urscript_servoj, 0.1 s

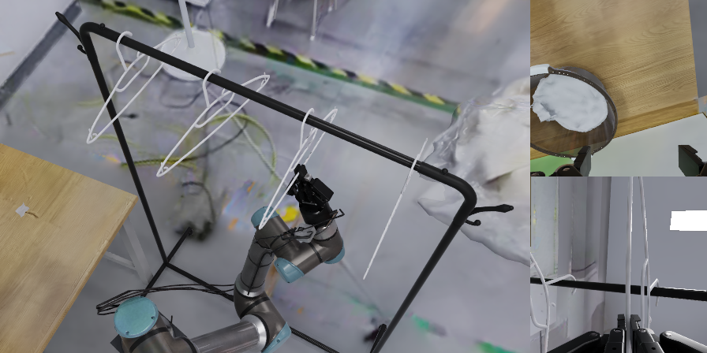R joints 164 -219 115 -158 -113 31, -161 -756 551, 41 1 91, -89 -23 41, 8. L joints 73 -125 111 -103 -81 -15, 379 356 436, 48 2 -88, -1 100 1, 87. Camera -566 -134 1671, 34 -42 -84, -76 -65 1
servoj([2.8668, -3.8149, 2.0003, -2.7606, -1.9778, 0.5385]) # right
rq_move(233) # right
servoj([1.2706, -2.1864, 1.9320, -1.7908, -1.4112, -0.2654]) # left
rq_move(2) # left

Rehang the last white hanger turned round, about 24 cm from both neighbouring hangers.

rq_move(196) # right
rq_move(0) # left
